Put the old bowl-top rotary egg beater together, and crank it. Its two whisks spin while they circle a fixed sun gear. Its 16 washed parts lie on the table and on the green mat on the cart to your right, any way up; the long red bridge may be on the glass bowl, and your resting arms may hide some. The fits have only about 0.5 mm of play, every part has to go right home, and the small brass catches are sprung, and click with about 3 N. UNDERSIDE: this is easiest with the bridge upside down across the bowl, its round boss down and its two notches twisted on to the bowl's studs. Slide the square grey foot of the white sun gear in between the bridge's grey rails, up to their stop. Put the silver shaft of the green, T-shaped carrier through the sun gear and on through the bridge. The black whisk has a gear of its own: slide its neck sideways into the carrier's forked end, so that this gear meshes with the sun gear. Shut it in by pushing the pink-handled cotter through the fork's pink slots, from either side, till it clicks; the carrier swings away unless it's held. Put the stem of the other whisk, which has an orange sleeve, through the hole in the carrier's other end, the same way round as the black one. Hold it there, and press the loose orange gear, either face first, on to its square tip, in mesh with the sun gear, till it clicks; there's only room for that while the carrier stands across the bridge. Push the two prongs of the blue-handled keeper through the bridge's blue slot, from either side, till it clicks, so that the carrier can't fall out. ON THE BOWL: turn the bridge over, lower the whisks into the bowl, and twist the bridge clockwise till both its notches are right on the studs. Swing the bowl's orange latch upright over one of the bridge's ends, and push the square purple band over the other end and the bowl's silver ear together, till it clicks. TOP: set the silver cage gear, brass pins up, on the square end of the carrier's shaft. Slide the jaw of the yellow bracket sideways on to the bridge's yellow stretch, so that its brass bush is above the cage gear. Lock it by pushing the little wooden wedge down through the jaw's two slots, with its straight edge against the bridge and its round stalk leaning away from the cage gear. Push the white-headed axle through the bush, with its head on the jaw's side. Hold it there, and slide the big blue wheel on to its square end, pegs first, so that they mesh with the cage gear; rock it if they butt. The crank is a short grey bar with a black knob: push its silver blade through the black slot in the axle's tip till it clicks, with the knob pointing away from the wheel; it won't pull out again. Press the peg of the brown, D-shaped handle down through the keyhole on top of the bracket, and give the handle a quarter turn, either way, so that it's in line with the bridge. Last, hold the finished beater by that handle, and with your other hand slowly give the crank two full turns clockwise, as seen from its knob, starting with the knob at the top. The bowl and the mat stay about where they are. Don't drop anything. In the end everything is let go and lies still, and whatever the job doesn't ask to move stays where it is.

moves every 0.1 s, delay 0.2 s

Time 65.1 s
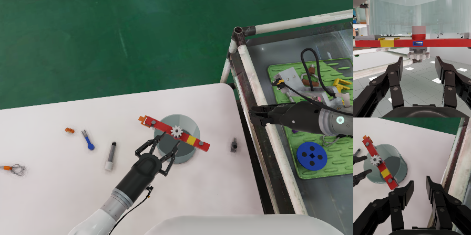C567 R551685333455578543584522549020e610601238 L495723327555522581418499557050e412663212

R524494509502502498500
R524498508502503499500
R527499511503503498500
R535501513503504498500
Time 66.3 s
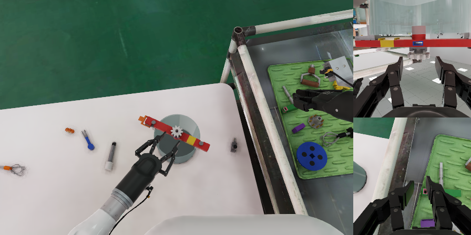C567 R584686347468575558592509539020e612604235 L495723327555522581418499557050e412663212

R516517509502503499500
R506520507502503499500
R504522508503503498500
R505526505502502498500
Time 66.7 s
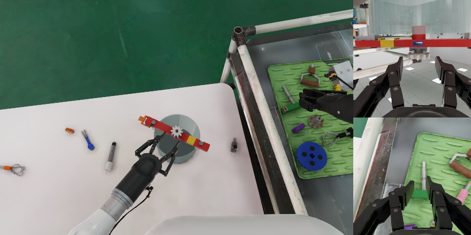C567 R592693352473573563594505535020e611609235 L495723327555522581418499557050e412663212

R505521505502502498500
R500512504
R497510502
R498510503
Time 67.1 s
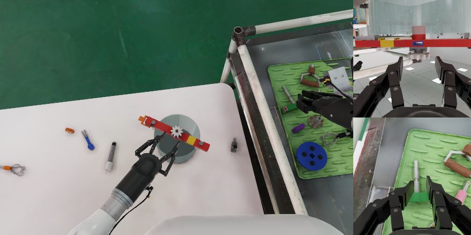C567 R594701355477571566595501532020e610614235 L495723327555522581418499557050e412663212

R497511503
R496509503501500500500
R496508503
R497509502
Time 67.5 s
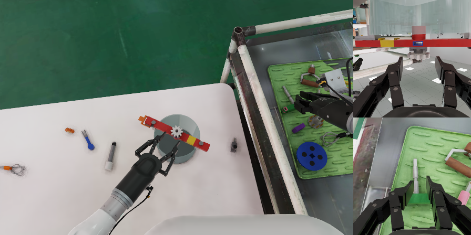C567 R594704356478571567595500531020e608616236 L495723327555522581418499557050e412663212

R497508503
R497507502500501500500
R497504501
R498502499
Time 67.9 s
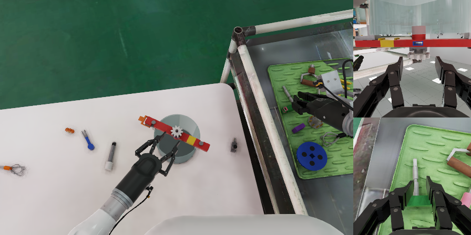C567 R594707357478570568595500530020e607618236 L495723327555522581418499557050e412663212

R500502498
R500502498
R501502499
R501502499
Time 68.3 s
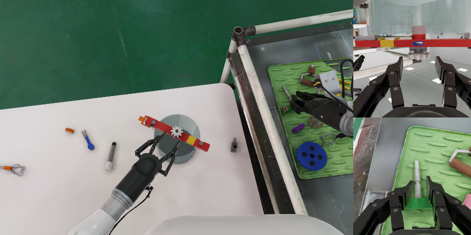C567 R593707357478570568595500531020e607618236 L495723327555522581418499557050e412663212

hold
R498500499
hold
hold
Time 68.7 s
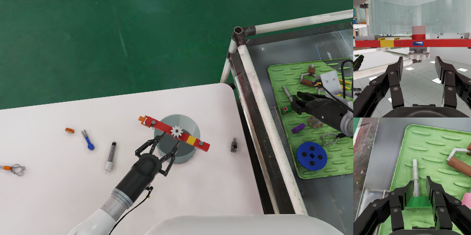C567 R594708357479570568595500530020e607619236 L495723327555522581418499557050e412663212

hold
hold
R498497500497500494500
R495494500493500488500
R491485505493497484500
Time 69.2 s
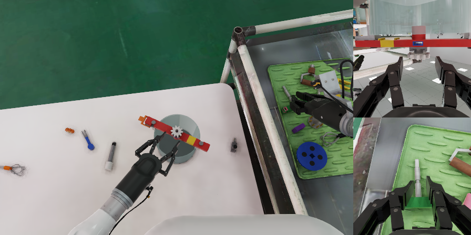C567 R593708356480572567595500530020e607617237 L495723327555522581418499557050e412663212

R490484506493497484500
R490490504492497485500
R490492504491497485500
R492498504494498490500
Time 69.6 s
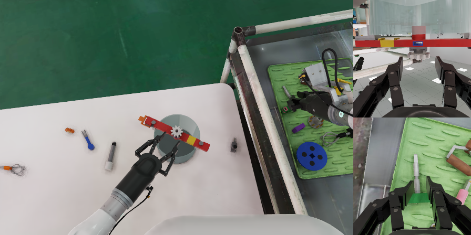C567 R592705356497582557593482531020e602606246 L495723327555522581418499557050e412663212

R492502506497498495500
R498506503498499497500
R498507503498500498500
R496506502
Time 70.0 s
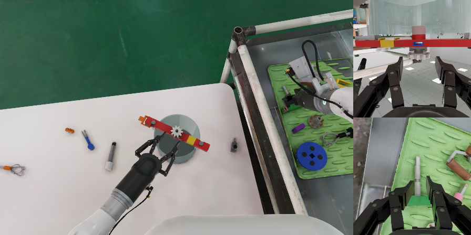C567 R591705358504585552591475534020e594603253 L495723327555522581418499557050e412663212

R496503501
R497501500
R497500501
R497500501
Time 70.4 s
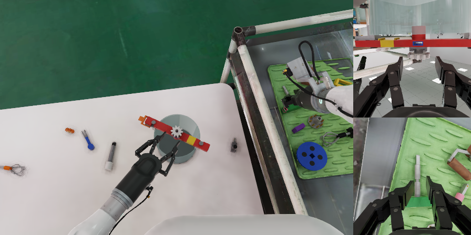C567 R591707358506586551590474534020e591604255 L495723327555522581418499557050e412663212

R497500501
R496499501
R497499501
R498499501
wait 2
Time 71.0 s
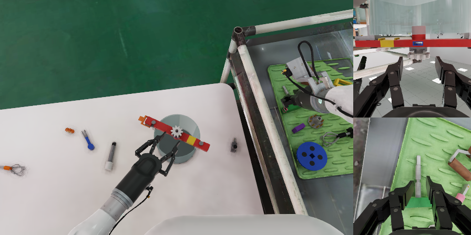C567 R591707358506586551590474534020e591604255 L495723327555522581418499557050e412663212

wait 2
R501505503
R501509505
R500511505
R499507504
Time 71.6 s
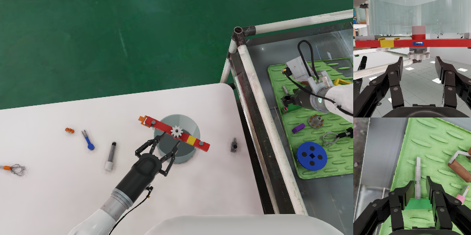C567 R591708359505586551590474534020e590605255 L495723327555522581418499557050e412663212

R499505504500500499500
R500506503
R500507504
R501508504
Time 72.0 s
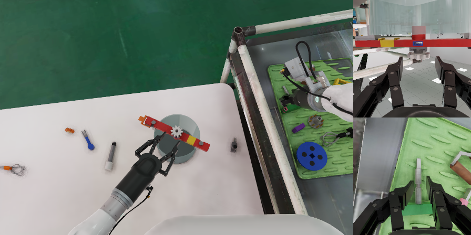C567 R591711360506586550590474534020e586607257 L495723327555522581418499557050e412663212

R500507504
R498505502
R499502501
hold
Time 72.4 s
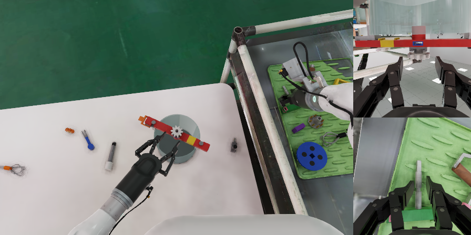C567 R591713362506586550590473535020e583609258 L495723327555522581418499557050e412663212

hold
hold
R500501500500500500480
R500501500500500500480
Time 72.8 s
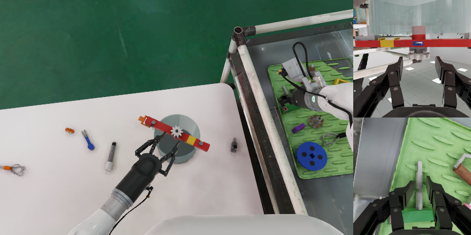C567 R591713362506586550590473534020e583609258 L495723327555522581418499557050e412663212

R500500500500500500489
R500500500500500500492
R500500500500500500492
R500500500500500500492
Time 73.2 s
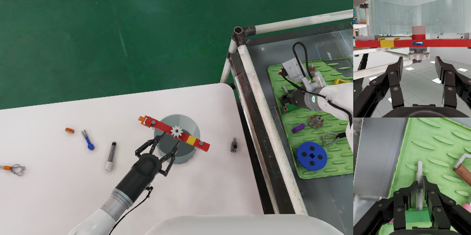C567 R591713362506586550590473534009e583608258 L495723327555522581418499557050e411663211

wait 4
R499486499500502502492 L491497488
R498472498500504504492 L483494476
R497463496499508507492 L476485467503498499478
R497465491497513511492 L477474465507497497478
R489466489497514514492 L483463466508497495485
R485465489497513514492 L486458469508497496500
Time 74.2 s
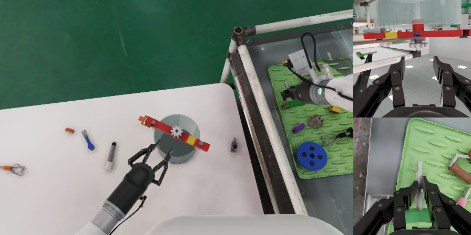C567 R588702360502588548596484524009e585602258 L488717315554517583417498555032e405661201

R481468487496512514492 L492455479509496495500
R480471487496513515492 L497459487510496494500
R474475487496513515492 L507475505507498496500
R472477486496512515492 L513490518504499498500
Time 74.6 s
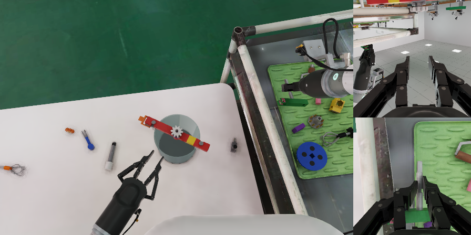C567 R582691355494590544600503508009e586595258 L485702306551505586414496551029e403661191

R472481486495511514492 L509496516
R472483486495512514492 L505496506
R470487487494512515492 L501498501
R468490487494511515492 L500497501
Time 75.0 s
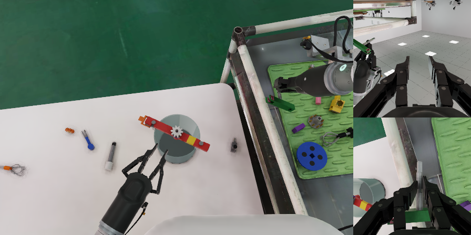C567 R569683349481590539596526486009e587590257 L488698310550499587413496549029e407663192

R471498488493512514492 L501497501
R467503489493510514492 L501497501
R469510488492511514492 L500498501
R467511488492511515492
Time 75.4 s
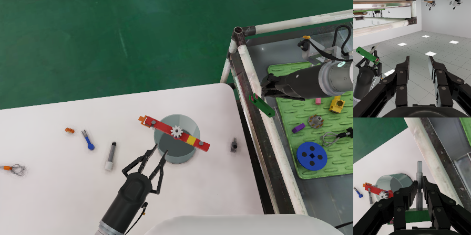C567 R558681345470589536586541470009e587590257 L488698310550499587413496549029e407663192

R467512488492510515492
R470513489492511514492
R470514489491511514492
R470514490492510514492
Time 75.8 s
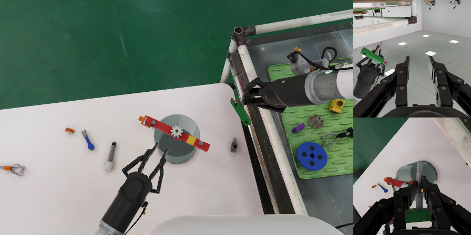C567 R544685340457585531570553452009e587596258 L488698310550499587413496550029e407663192

R471515491491511514492
R469514491491511514492
R471514492491511513492
R469513491491510514492
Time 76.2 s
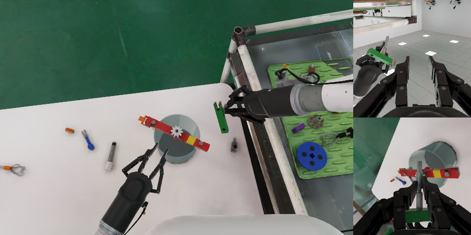C567 R532691336446579528550557435009e588604257 L488697310550499587413496550029e407663192

R472513491490511514492
R472514491490511513492
R472514492490510513492
R473514492490510513492
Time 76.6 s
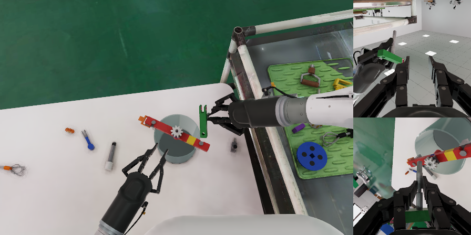C567 R520696332435572527528555421009e588612255 L488698310550499587413496550029e407663192

R474514492489511513492
R473513491490510513492
R485509495494506508492
R487509495495505507492
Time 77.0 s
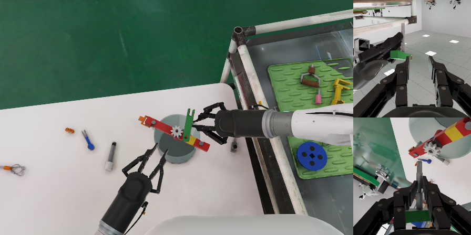C567 R509702329427563527506545411009e587621252 L488698310550499587413496550029e407663192

R486507497494507508492
R485510493493507508492
R491505496496504505492
R494503498497503504492
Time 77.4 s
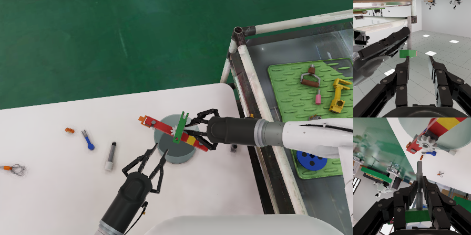C567 R503705327423557529493537407009e587628249 L488698310550499587413496550029e407663192

R495503499497504504492
R493505497497503504492
R494505497497503503492
R494504498497503503492
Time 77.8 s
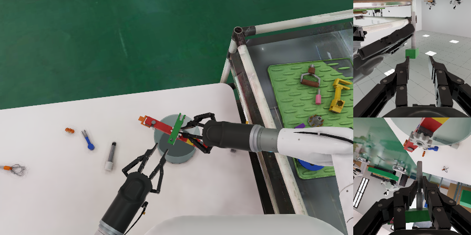C567 R500707326421554530486532406009e587632247 L488698310550499587413496550029e407663192

R493503497497503504492
R496503499497503503492
R497502499
hold
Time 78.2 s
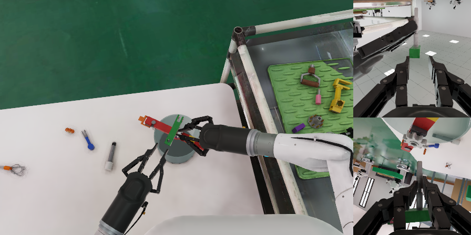C567 R498709325420552531481527406009e586634246 L488698310550499587413496550029e407663192

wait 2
L505502503499497500500
L510504506498494500500
L509504503498495499500
L506504503
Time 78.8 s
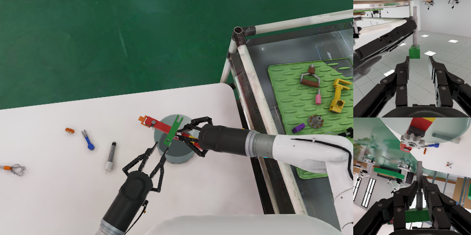C567 R498709325420552531480526406009e586635246 L490697312546499589411495546029e409664192

L502503507
L504503508
L502500506
L502500505
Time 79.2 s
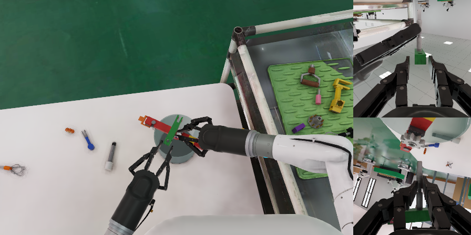C567 R498709325420552531480526406009e586635246 L491699313545500589411496545029e413666191

L503501507
L503500509
L503500508
L501500505
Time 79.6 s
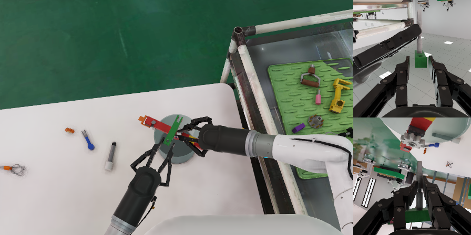C567 R498709325420552531480526406009e586635246 L493699316545500589411496545029e414667192

L500501502
L500501501500500499471
L500500501500500499471
L501499501500500500482
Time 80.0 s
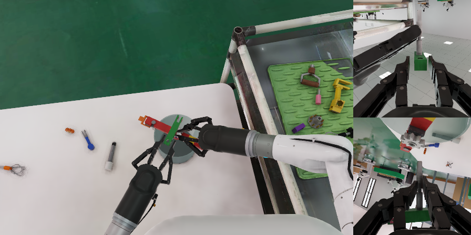C567 R498709325420552531480526406009e586635246 L493699317545500589411496545024e415667193

L501499501500500500483
L501499500500500500483
L501500500500500500483
hold
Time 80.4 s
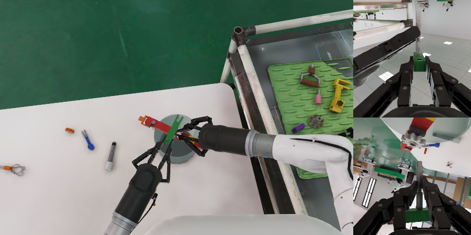C567 R498709325420552532480526406009e586635245 L493699317545500589411496545018e415667194

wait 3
R500500499500500500514
R500500499500500500513
R500500499500500500510
R502501501
hold
hold
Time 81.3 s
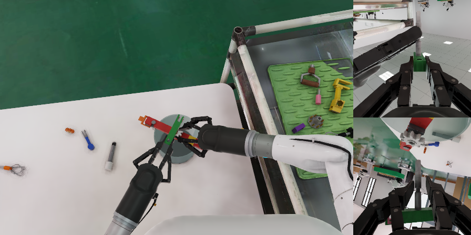C567 R497709325420551531480526406019e587635245 L493699317545500589411496545018e415667194

hold
R505497498
R511493496
R516492495
R516492495
R514492494
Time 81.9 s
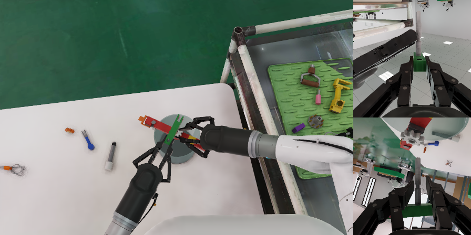C567 R500707324420551531480526406019e589634244 L493699317545500589411496545018e415667194

R514492495
R510495497
R504498499
R500498500
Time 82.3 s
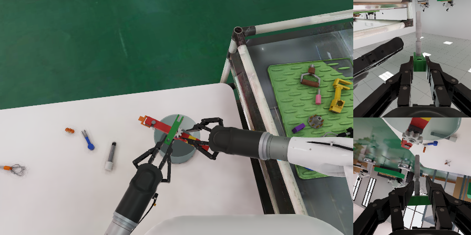C567 R505705322420552531480526406019e594632242 L493699317545500589411496545018e415667194

R500498501
hold
hold
hold
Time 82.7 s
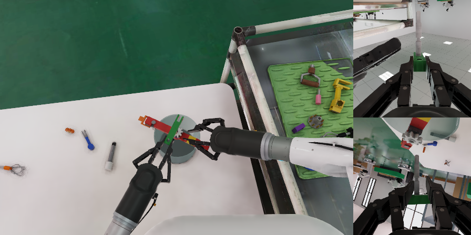C567 R506704322420552531480526406019e594632241 L493699317545500589411496545018e414667194

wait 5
L500497506496506502490
L501494513493511504490
L497487520494513505490
L500488518494514505490
L499491516493514506490
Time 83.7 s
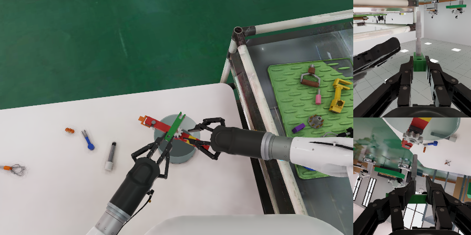C567 R506704322420552531480526406019e594632241 L494697320553507584416498554018e405661200

L499492515493514506490
L499498510493513507490
L498503508494512508490
L498508505497507506490
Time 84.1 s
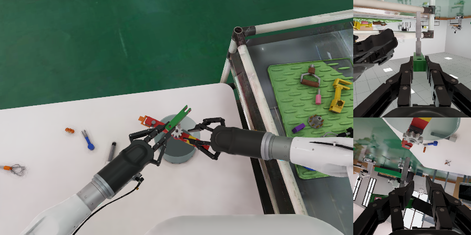C567 R506704322420552531480526406019e594632241 L495694326568520570428502569018e392645218

L498506503501503503490
L502508499
L503506500
L503505500
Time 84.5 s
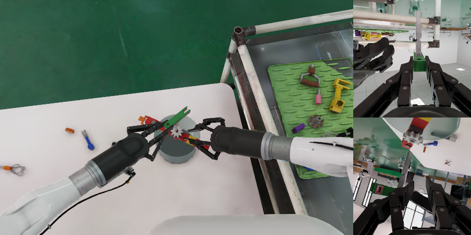C567 R506704322420552531480526406019e594632241 L493698327572527564434500575018e390635228

L502507498
L502508497
L502505497
L502502498
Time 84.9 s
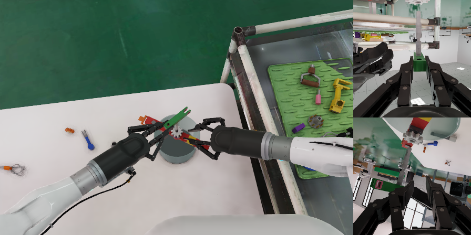C567 R506704322420552531480526406019e594632241 L493699328572527564434500575018e391637229

L502500498
L502501498
L502501499
L502501499
L501500498
hold
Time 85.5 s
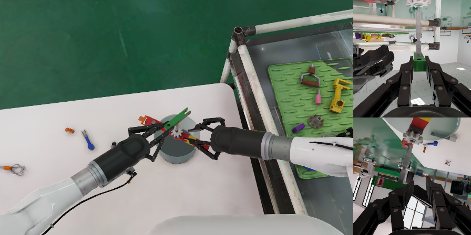C567 R506704322420552531480526406019e594632241 L494700328572527564434500575018e392637229

hold
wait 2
L499502500501499500490
L498503500
L499504501
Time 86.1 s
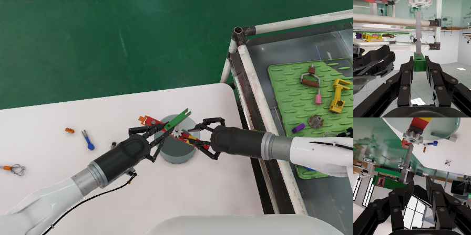C567 R506704322420552531480526406019e594632241 L494701327572527564434500575018e392637229

L500502502
L502503500
L502504499
L501504499
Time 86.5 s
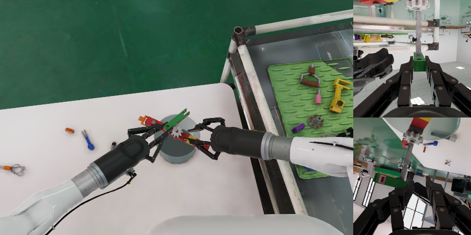C567 R506704322420552531480526406019e594632241 L493702328572526564433499575018e392639228

L501504499
L501506500
L501507500
L501507499
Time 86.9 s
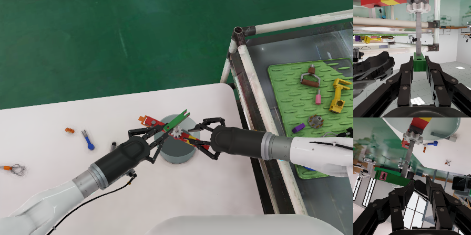C567 R506704322420552531480526406019e594632241 L493703328572526564433499575018e393640228

L501507499
L501508500
L501507500
L501506500
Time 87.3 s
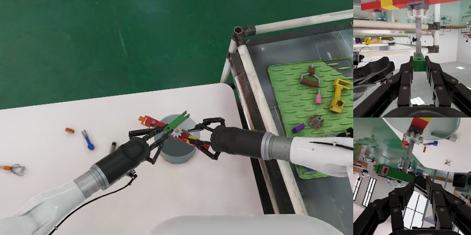C567 R506704322420552531480526406019e594632241 L493706328572526564433500575018e395641229

L501507500
L501507499
L501507499
L501507500
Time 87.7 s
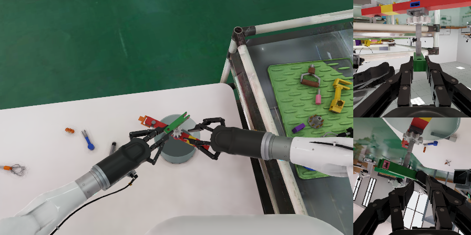C567 R506704322420552531480526406019e594632241 L493709328572526564433500575018e397643229

L501507500
L501507500
L501507500
L501507499
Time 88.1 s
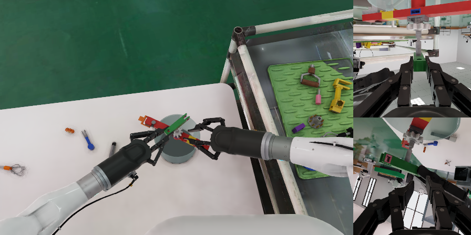C567 R506704322420552531480526406019e594632241 L493711328572526564434500575018e398644229

L501507499
L501507500
L501507500
L501507500
